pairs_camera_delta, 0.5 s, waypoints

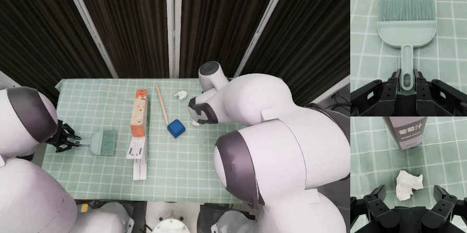R 213 -28 945, 30 41 86, -17 91 -38, 81. L -458 117 909, 46 33 82, 0 93 -38, 20. Camera 915, 1 -38 -93

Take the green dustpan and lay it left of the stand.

R: position x=+2 y=+3 z=+8 rotation rx=+0.0 ry=+0.1 rz=+0.0 grip=-1 | L: position x=+0 y=+0 z=+1 rotation rx=+0.1 ry=+0.1 rz=+0.0 grip=+32
